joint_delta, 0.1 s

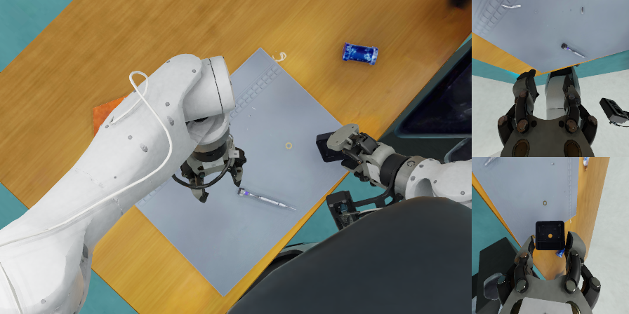R joints -13 -9 -44 -134 -104 14 37, 268 -214 95, 64 31 -70, 72 7 69, 62. L joints 6 -87 14 -65 -17 47 -84, 311 6 112, -42 10 -90, -22 -97 0, 50. Camera 211 28 1044, 14 -7 -99, -47 -88 0

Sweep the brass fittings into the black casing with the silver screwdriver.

R469508487503544582478459 L510504504483460575564492
